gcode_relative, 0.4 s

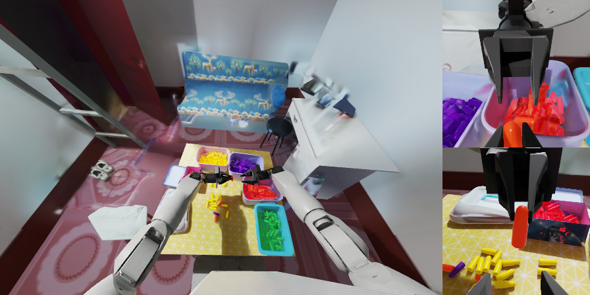R 553 -72 213, -10 98 -18, 100 10 0, 35. L 550 4 229, 8 -99 -9, -100 -8 0, 13. Base. Camera 159 61 1003, 63 0 -78, 0 -100 0

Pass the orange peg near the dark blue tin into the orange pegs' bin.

T1 G91 G1 X3.0 Y-2.1 Z1.7 A-0.1 B-0.2 C-0.3 S36.0
T2 G91 G1 X1.8 Y0.9 Z0.9 A0.0 B-0.1 C0.2 S8.4
